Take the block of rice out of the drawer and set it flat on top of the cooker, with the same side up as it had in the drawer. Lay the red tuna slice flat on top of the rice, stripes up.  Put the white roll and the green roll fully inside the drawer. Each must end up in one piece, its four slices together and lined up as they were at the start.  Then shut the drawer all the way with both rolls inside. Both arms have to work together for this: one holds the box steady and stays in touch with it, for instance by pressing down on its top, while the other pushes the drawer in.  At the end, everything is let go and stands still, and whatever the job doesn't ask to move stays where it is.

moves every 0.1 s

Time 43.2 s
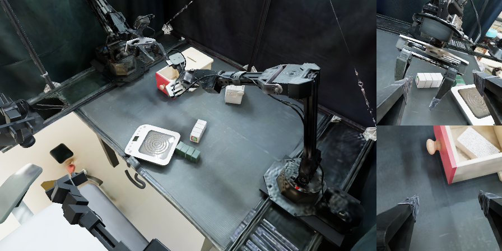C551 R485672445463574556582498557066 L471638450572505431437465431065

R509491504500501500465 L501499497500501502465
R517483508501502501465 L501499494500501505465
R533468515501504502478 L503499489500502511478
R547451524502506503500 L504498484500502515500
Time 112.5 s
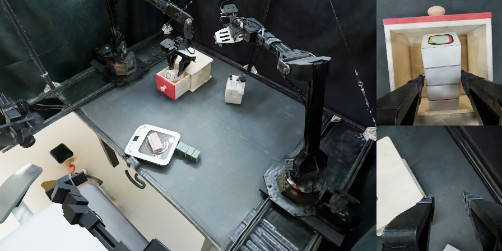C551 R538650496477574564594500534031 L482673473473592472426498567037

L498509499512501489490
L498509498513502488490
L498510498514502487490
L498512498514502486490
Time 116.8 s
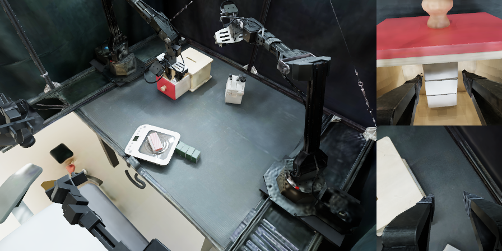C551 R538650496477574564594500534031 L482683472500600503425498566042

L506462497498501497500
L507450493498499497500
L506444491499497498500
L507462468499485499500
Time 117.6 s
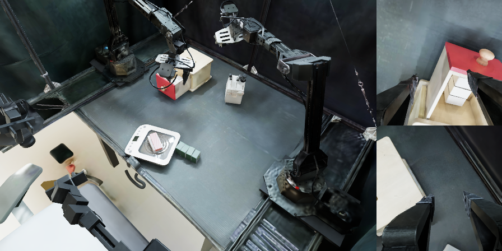C551 R538650496477574564594500534031 L486668447501600499403501525052

L515507420494463497500
L515506420494463497500
L515505420494463496500
L514504419494463496500
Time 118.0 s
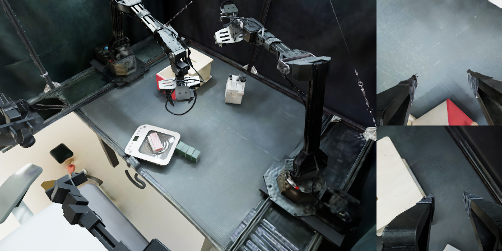C551 R538650496477574564594500534031 L490672420504600494403502475053

L514503419493464496500
L514501421493464496500
L515500424493464496500
L512498435494469496500
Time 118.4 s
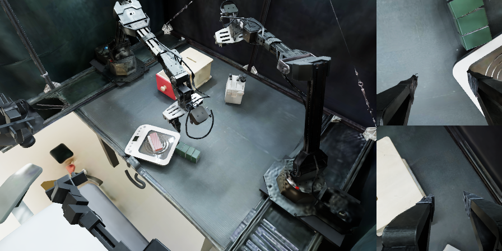C551 R538650496477574564594500534031 L495676394509599492425501433053

L510495445495474496500
L507491462496481496500
L505489474497487497500
L503487486497493497500
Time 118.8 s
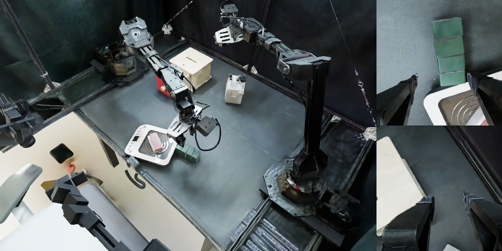C551 R538650496477574564594500534031 L496678382511599492443500418053

L502487493498497497500
L502486495498499497500
L502486495498500497500
L501486495498500497500
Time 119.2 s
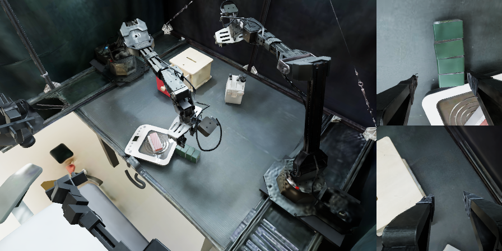C551 R538650496477574564594500534031 L497678382512599493445500417053

L502486495497500497500
L500488495497500498500
L501489497
L501489498
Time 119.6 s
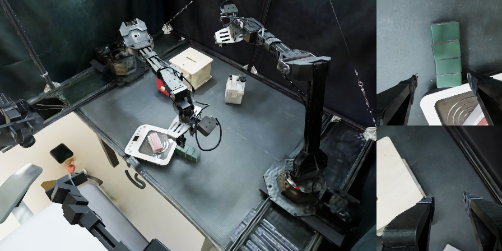C551 R538650496477574564594500534031 L497677381513599491445500417053

L502491499
L500495499
L501497500
L501498500
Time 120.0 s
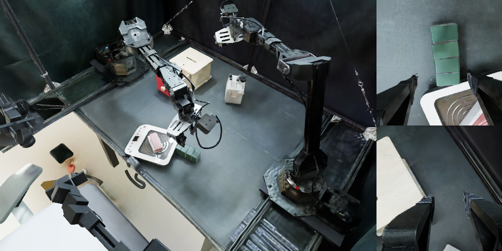C551 R538650496477574564594500534031 L497675381514599490445500417053

hold
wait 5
L500511496501499501500
L500520492502498501500
L500534493503498502500
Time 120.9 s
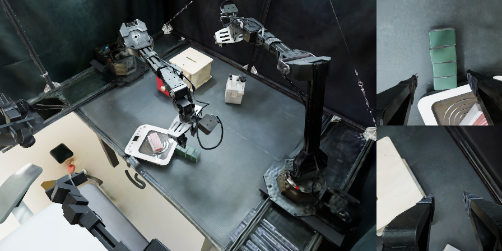C551 R538650496477574564594500534031 L498676379514598490446499416053

L499541494504499503500
L501537497503499502500
L501530499
L500520500
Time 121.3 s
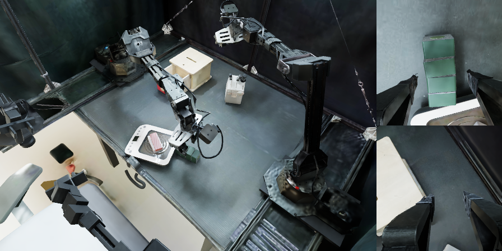C551 R538650496477574564594500534031 L498683377514599490447499415053

L499516501
L499516503503500502500
L499513502
L499512502
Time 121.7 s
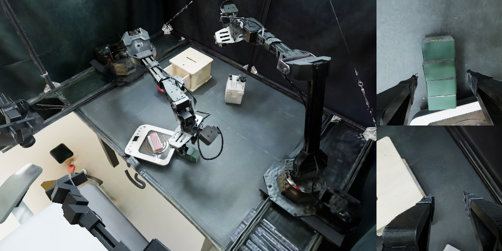C551 R538650496477574564594500534031 L498685377513599491447499415053

L499513503
L499509502
L499505502
L500502501
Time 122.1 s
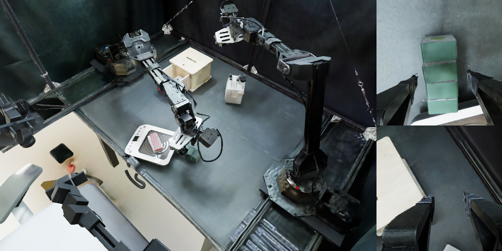C551 R538650496477574564594500534031 L498687377512599492447500415053

hold
hold
hold
hold
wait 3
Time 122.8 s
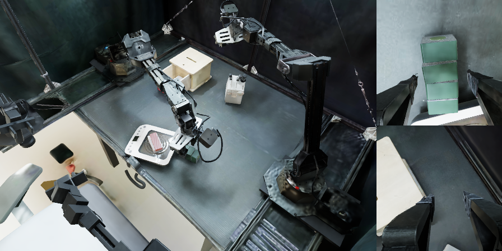C551 R538650496477574564594500534031 L498687377512599493447500415053

L500501500500500500473
L501501501500500500473
L500501501500500500485
L500502501500500500490
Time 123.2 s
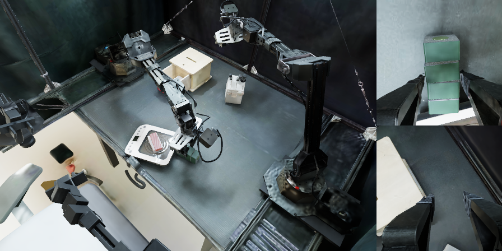C551 R538650496477574564594500534031 L498687377512599492447500415037

L505491498499500499490
L509481495498500499490
L512465496
L512455499
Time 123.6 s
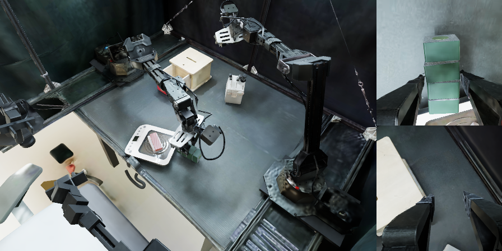C551 R538650496477574564594500534031 L500680375513599491446499416037

L507459514501499500490
L498473529502500501490
L490469548502501501490
L488465561
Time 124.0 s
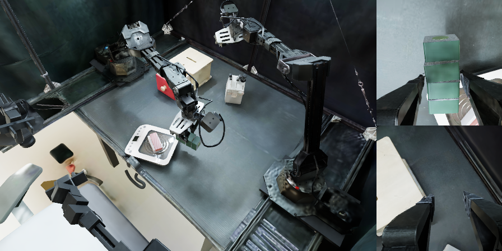C551 R538650496477574564594500534031 L498671385511599494445501416037

L487468570499502500490
L488474572498503499490
L488477572
L487479571499502499490
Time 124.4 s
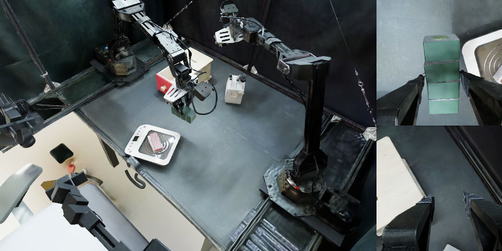C551 R538650496477574564594500534031 L493662409511599492442500418037

L485480571499503500490
L485482572
L485483572500502501490
L484489574500502501490
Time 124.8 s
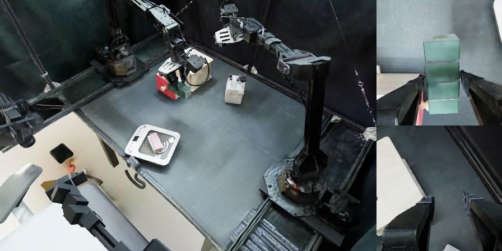C551 R538650496477574564594500534031 L488655434512599491438500421037

L482495574501503501490
L483502573501502502490
L483508570501502502490
L486518558501501503490
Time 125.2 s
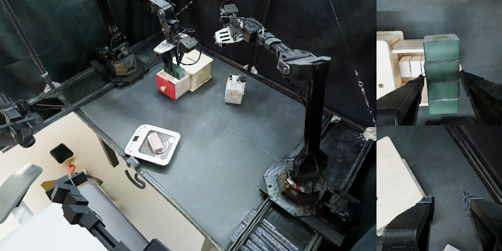C551 R538650496477574564594500534031 L483653458512599491435501424037

L488526546501501503490
L491526529501501503490
L494521519
L497514510500501502490
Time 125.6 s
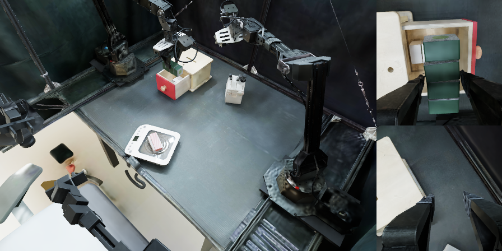C551 R538650496477574564594500534031 L481659468511599491433501425037

L498510505
L498507503
L498507502
L497508502
L497508502
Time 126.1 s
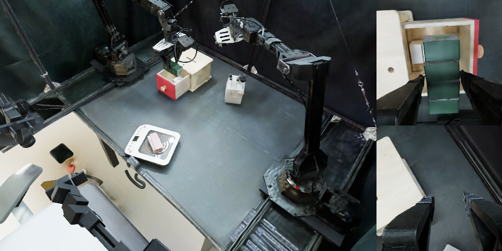C551 R538650496477574564594500534031 L481660469511599490433500426037

L499506502
L499505501
L500503501
hold
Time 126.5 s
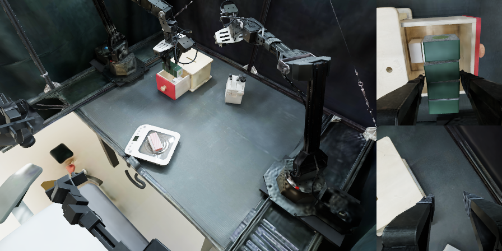C551 R538650496477574564594500534031 L481661469510599491433500426037

hold
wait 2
L501506499
L502513499502501500490
L502520499
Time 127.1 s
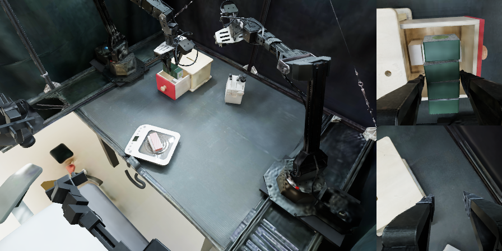C551 R538650496477574564594500534031 L481664469509599492433500426037

L500524499
L500526499
L499526499
L500520498
